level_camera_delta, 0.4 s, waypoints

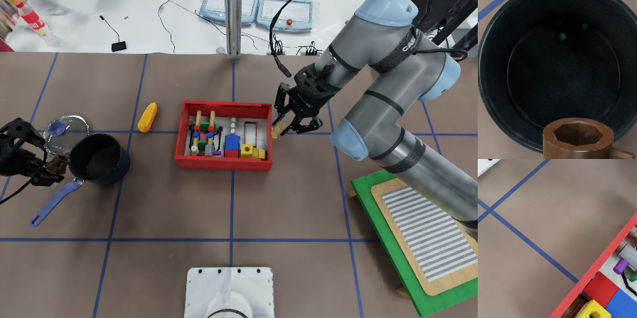R 117 514 289, -39 90 -18, -61 -11 78, 30. L -534 634 198, 6 100 8, 75 0 -66, 54. Camera 788, 1 93 36, 100 -1 0

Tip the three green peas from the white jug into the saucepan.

R500500500500500500470 L654510565520522482460
